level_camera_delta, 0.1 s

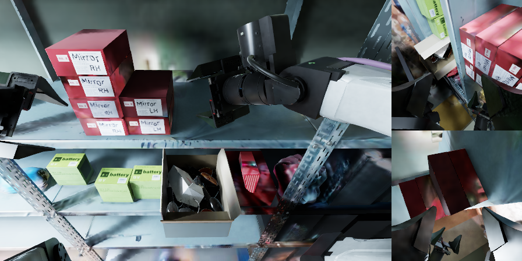R 8 225 404, -46 46 75, 27 89 -38, 80. L -278 232 297, 4 78 62, 14 -62 77, 86. Camera 338, 1 63 78, 100 -1 0

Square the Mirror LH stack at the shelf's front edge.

R519520469488509493501 L500500500500500500501
